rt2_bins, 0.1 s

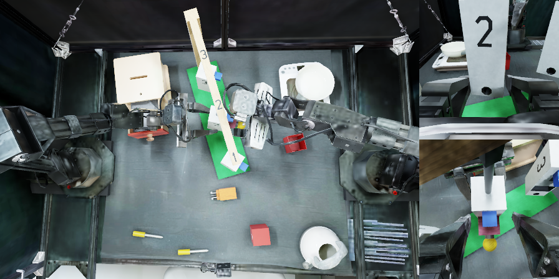R 134 -16 209, 13 73 -68, 98 -19 -2, 56. L 137 28 139, 0 -98 -17, -100 0 0, 43. Camera 3 2 851, 11 5 -99, 1 -100 -5

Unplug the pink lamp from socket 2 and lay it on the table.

0 128 128 126 128 128 128 35 128 128 128 128 128 128 129
